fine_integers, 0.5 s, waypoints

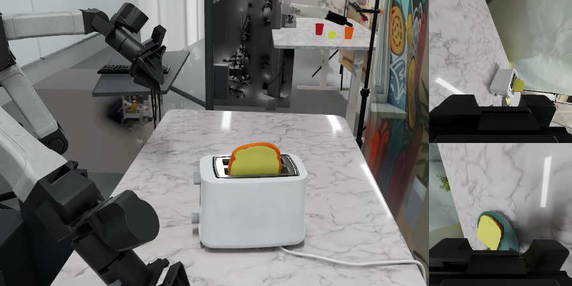R 455 -278 68, 60 -5 -80, -79 9 -60, 45. L 307 249 271, 81 -26 -53, 40 -40 82, 30. Camera 557 -775 561, -9 91 -40, 99 10 0
45455,-27762,6789,-17579,19528,-6425,4509,30651,24862,27078,19830,10796,8643,2980

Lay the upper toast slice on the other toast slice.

45596,-26551,8223,-18178,18734,-7147,4642,30634,24838,27066,19827,10793,8632,3010
